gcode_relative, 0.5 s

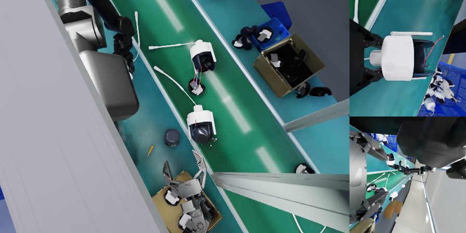R 210 -161 442, -6 99 -12, 97 8 23, 103. L 48 427 48, -16 -13 -98, -62 78 0, 61. Camera 183 -213 1206, 6 23 -97, 97 -26 0

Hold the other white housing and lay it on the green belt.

T1 G91 G1 X0.0 Y0.0 Z0.0 A0.0 B0.0 C0.0 S102.6
T2 G91 G1 X6.5 Y-12.8 Z9.3 A0.2 B0.1 C1.4 S20.4
